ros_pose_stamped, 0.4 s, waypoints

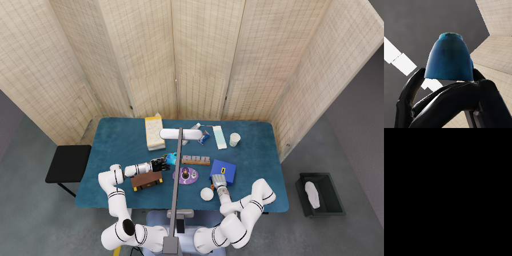R 327 -190 68, -9 53 -85, 100 6 -7, 26, tips -22 102 112, -42 123 138, -43 79 93, -54 79 74, -68 84 61. L 413 77 289, 26 -53 81, 49 -65 -58, 60, tips 35 83 128, 53 137 138, 49 78 87, 63 78 74, 72 83 55. Camera -123 -33 1402, 56 -2 -83, 0 -100 2
right_pose: {position: {x: 0.3267, y: -0.1896, z: 0.0684}, orientation: {x: -0.666, y: -0.692, z: -0.164, w: 0.224}}
right_gripper: {position: 0.0255}
right_thumb: {thumb_x: -0.0220, thumb_y: 0.1024, thumb_z: 0.1122}
right_index: {index_x: -0.0415, index_y: 0.1233, index_z: 0.1375}
right_middle: {middle_x: -0.0429, middle_y: 0.0794, middle_z: 0.0926}
right_ring: {ring_x: -0.0544, ring_y: 0.0791, ring_z: 0.0744}
right_little: {little_x: -0.0683, little_y: 0.0841, little_z: 0.0613}
left_pose: {position: {x: 0.4130, y: 0.0775, z: 0.2889}, orientation: {x: -0.048, y: 0.307, z: -0.906, w: 0.287}}
left_gripper: {position: 0.0598}
left_thumb: {thumb_x: 0.0354, thumb_y: 0.0831, thumb_z: 0.1279}
left_index: {index_x: 0.0530, index_y: 0.1373, index_z: 0.1380}
left_middle: {middle_x: 0.0494, middle_y: 0.0780, middle_z: 0.0866}
left_ring: {ring_x: 0.0631, ring_y: 0.0780, ring_z: 0.0737}
left_little: {little_x: 0.0721, little_y: 0.0835, little_z: 0.0546}

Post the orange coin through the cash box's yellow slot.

right_pose: {position: {x: 0.3735, y: -0.2204, z: 0.0990}, orientation: {x: -0.733, y: -0.676, z: -0.017, w: 0.065}}
right_gripper: {position: 0.0132}
right_thumb: {thumb_x: -0.0223, thumb_y: 0.1021, thumb_z: 0.1128}
right_index: {index_x: -0.0415, index_y: 0.1231, index_z: 0.1375}
right_middle: {middle_x: -0.0428, middle_y: 0.0794, middle_z: 0.0925}
right_ring: {ring_x: -0.0543, ring_y: 0.0791, ring_z: 0.0743}
left_pose: {position: {x: 0.4131, y: 0.0775, z: 0.2890}, orientation: {x: -0.048, y: 0.307, z: -0.906, w: 0.286}}
left_gripper: {position: 0.0485}
left_thumb: {thumb_x: 0.0355, thumb_y: 0.0828, thumb_z: 0.1281}
